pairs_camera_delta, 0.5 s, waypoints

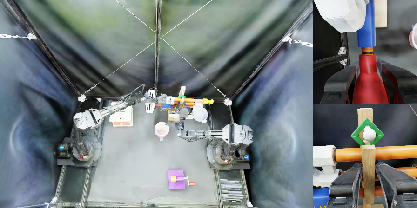R 162 -13 1087, 9 -89 44, 100 9 -2, 17. L -2 5 1152, 41 23 88, -6 97 -22, 30. Camera 1225, 3 -45 -89

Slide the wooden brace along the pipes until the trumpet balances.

R: position x=+0 y=+0 z=+0 grip=-17 | L: position x=-1 y=-1 z=+0 rotation rx=+0.2 ry=-0.1 rz=+0.0 grip=+19
